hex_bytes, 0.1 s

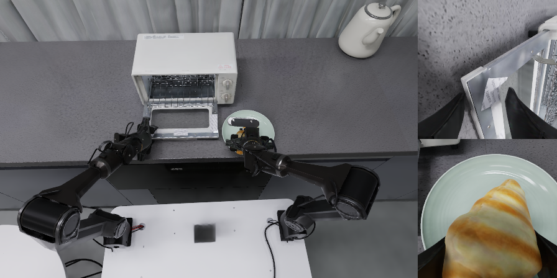R 133 797 433, 4 74 67, 100 -1 -5, 72. L -212 805 456, 21 70 68, 21 -71 67, 47. Camera 848, 0 88 48, 100 0 0

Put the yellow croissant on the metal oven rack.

89D74A7A78418597E34AB800800800800800800842
